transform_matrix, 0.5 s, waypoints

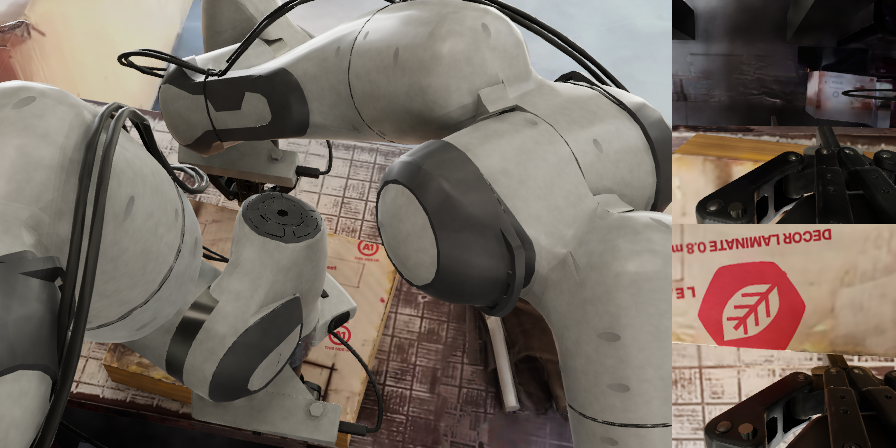R 498 204 37, -21 -2 -98, 5 100 -3, 0. L 211 132 50, -19 10 -98, -1 99 10, 0. Camera -107 -12 965, 55 9 -83, 17 -99 0
right matrix: -0.976 0.045 -0.213 0.498 0.050 0.999 -0.016 0.204 0.212 -0.027 -0.977 0.037; gripper: 0.000
left matrix: -0.982 -0.014 -0.187 0.211 -0.033 0.995 0.097 0.132 0.185 0.101 -0.978 0.050; gripper: 0.000

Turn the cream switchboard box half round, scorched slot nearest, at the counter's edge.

right matrix: -0.976 0.038 -0.213 0.513 0.043 0.999 -0.015 0.204 0.212 -0.024 -0.977 0.058
left matrix: -0.983 -0.011 -0.184 0.201 -0.030 0.995 0.096 0.136 0.182 0.100 -0.978 0.068
